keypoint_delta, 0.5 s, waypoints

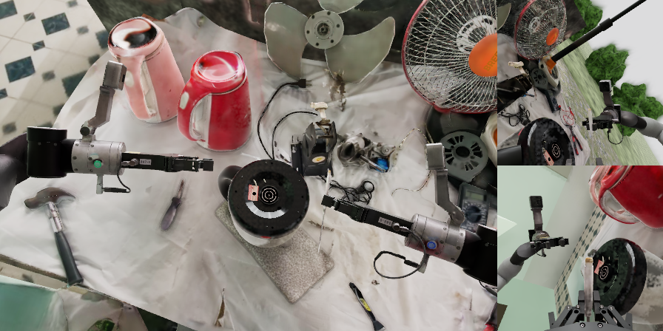R 143 616 218, -89 17 41, 33 87 36, 10. L -77 583 275, 99 16 1, 14 -85 -50, 31. Camera 901, 0 91 42, 100 0 0

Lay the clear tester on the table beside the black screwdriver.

R449504504499470491486452487 L546513491496466494512460489
